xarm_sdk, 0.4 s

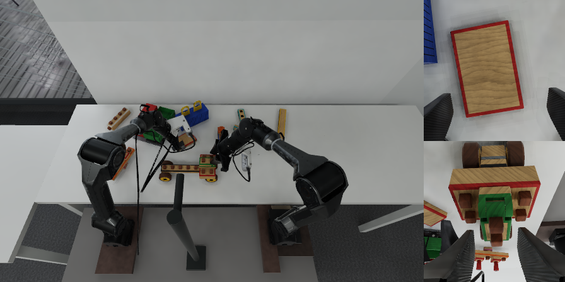R 229 -49 153, 1 51 -86, -100 2 0, 39. L 371 110 53, 19 -31 -93, -89 -46 -3, 83. Camera -175 -37 889, 54 0 -84, 0 -100 0
right.set_servo_cartesian([229.2, -49.4, 153.5, 179.7, 30.4, -91.5])
right.set_gripper_position(358)
left.set_servo_cartesian([371.2, 109.7, 53.2, -178.1, -21.3, -63.3])
left.set_gripper_position(771)

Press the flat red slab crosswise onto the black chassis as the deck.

right.set_servo_cartesian([229.1, -49.3, 153.4, 179.8, 30.4, -91.5])
right.set_gripper_position(348)
left.set_servo_cartesian([387.6, 99.6, 70.7, -180.3, -27.9, -55.4])
left.set_gripper_position(773)
